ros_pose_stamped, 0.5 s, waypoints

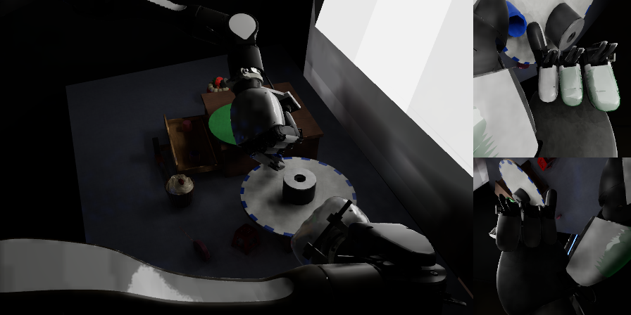R 481 -312 142, 8 -6 -100, -4 -100 5, 70, tips 27 121 71, 30 27 78, 19 75 5, 35 73 -7, 50 72 -24. L 513 17 101, -1 0 -100, -24 -97 0, 26, tips 39 -104 66, 38 -53 68, 19 -76 8, 34 -74 -5, 46 -74 -24. Camera 222 -608 667, 25 73 -64, 95 -32 0
right_pose: {position: {x: 0.4813, y: -0.3124, z: 0.1421}, orientation: {x: 0.999, y: -0.019, z: 0.039, w: 0.027}}
right_gripper: {position: 0.0701}
right_thumb: {thumb_x: 0.0274, thumb_y: 0.1212, thumb_z: 0.0712}
right_index: {index_x: 0.0300, index_y: 0.0268, index_z: 0.0781}
right_middle: {middle_x: 0.0192, middle_y: 0.0754, middle_z: 0.0049}
right_ring: {ring_x: 0.0353, ring_y: 0.0730, ring_z: -0.0072}
right_little: {little_x: 0.0497, little_y: 0.0721, little_z: -0.0242}
left_pose: {position: {x: 0.5132, y: 0.0167, z: 0.1009}, orientation: {x: 0.993, y: -0.120, z: -0.004, w: 0.001}}
left_gripper: {position: 0.0256}
left_thumb: {thumb_x: 0.0390, thumb_y: -0.1038, thumb_z: 0.0658}
left_index: {index_x: 0.0378, index_y: -0.0526, index_z: 0.0683}
left_middle: {middle_x: 0.0192, middle_y: -0.0760, middle_z: 0.0081}
left_ring: {ring_x: 0.0341, ring_y: -0.0735, ring_z: -0.0054}
left_little: {little_x: 0.0458, little_y: -0.0737, little_z: -0.0241}

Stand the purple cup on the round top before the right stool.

right_gripper: {position: 0.0756}
left_pose: {position: {x: 0.4694, y: 0.0639, z: 0.1349}, orientation: {x: 0.997, y: -0.073, z: 0.002, w: 0.005}}
left_gripper: {position: 0.0508}
left_thumb: {thumb_x: 0.0386, thumb_y: -0.1093, thumb_z: 0.0665}
left_index: {index_x: 0.0382, index_y: -0.0475, index_z: 0.0695}
